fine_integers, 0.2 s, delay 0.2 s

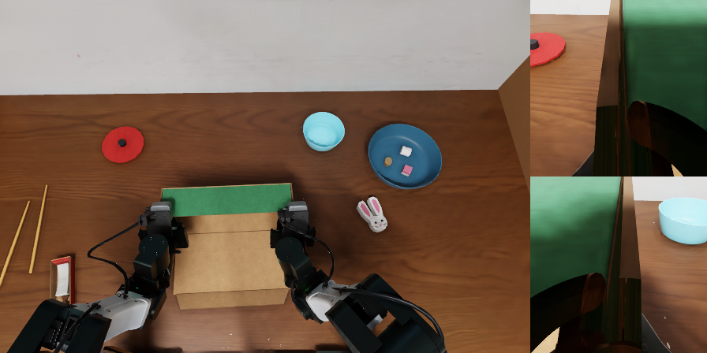R 352 -103 81, 94 4 -33, 4 -100 -1, 21. L 353 187 82, 93 2 -36, 2 -100 0, 9. Camera 78 -32 896, 41 -2 -91, -2 -100 1
35186,-10311,8108,-25359,-390,-18037,2065,35313,18746,8202,-25853,-298,-17667,896

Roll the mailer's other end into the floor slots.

35415,-11090,8061,-25630,-46,-18209,1988,35379,18654,8210,-25991,-162,-17685,0
